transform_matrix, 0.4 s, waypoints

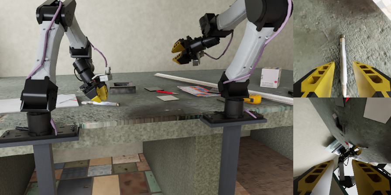R 293 -197 208, 59 70 -40, -65 13 -75, 41. L 303 125 28, -32 -47 -82, -86 51 4, 42. Camera -671 154 265, 95 -22 -24, -23 -97 0
right matrix: 0.473 -0.650 0.595 0.293 -0.704 0.127 0.699 -0.197 -0.530 -0.749 -0.397 0.208; gripper: 0.041
left matrix: -0.406 -0.857 -0.318 0.303 -0.719 0.514 -0.468 0.125 0.565 0.039 -0.824 0.028; gripper: 0.042

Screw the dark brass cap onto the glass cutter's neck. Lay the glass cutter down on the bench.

right matrix: 0.473 -0.650 0.595 0.293 -0.704 0.127 0.699 -0.197 -0.530 -0.750 -0.397 0.208; gripper: 0.042
left matrix: -0.422 -0.858 -0.292 0.316 -0.713 0.513 -0.477 0.142 0.559 0.007 -0.829 0.118
